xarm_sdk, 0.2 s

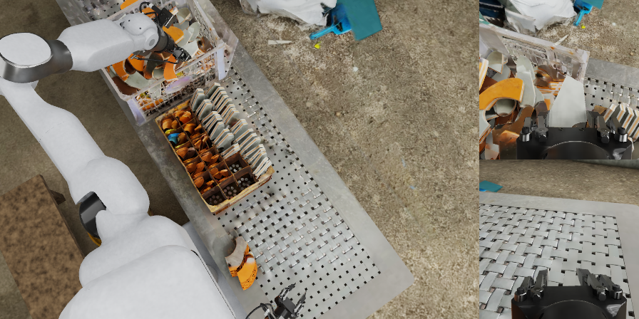R 291 -211 83, 77 16 -61, 21 -98 1, 43. L 371 681 325, 41 13 -90, 27 -96 -1, 56. Camera 155 -23 1482, 14 23 -96, 84 -54 0
right.set_servo_cartesian([290.9, -211.1, 83.3, 179.3, -52.1, 12.5])
right.set_gripper_position(417)
left.set_servo_cartesian([371.2, 680.5, 325.5, -179.5, -25.6, 15.7])
left.set_gripper_position(542)

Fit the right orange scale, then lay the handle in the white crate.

right.set_gripper_position(428)
left.set_servo_cartesian([357.1, 766.4, 318.4, -178.5, -26.2, 17.8])
left.set_gripper_position(146)
